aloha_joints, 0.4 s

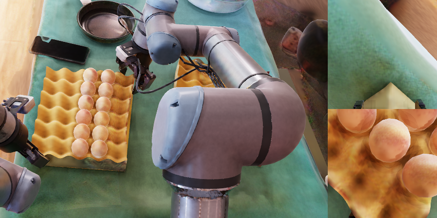R joints 90 -44 69 -112 -79 54, 751 -128 50, -4 18 -98, 82 57 7, 64. L joints 62 -71 125 -161 -103 21, 513 120 46, 16 -33 -93, 77 63 -9, 63. Camera 18 3 909, 58 -21 -79, -12 -98 17
[1.091, -1.239, 2.186, -2.818, -1.789, 0.364, 0.72, 1.565, -0.770, 1.199, -1.948, -1.375, 0.951, 0.74]

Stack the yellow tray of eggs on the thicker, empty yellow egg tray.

[1.092, -1.249, 2.189, -2.809, -1.790, 0.365, 0.28, 1.565, -0.770, 1.198, -1.946, -1.376, 0.951, 0.28]
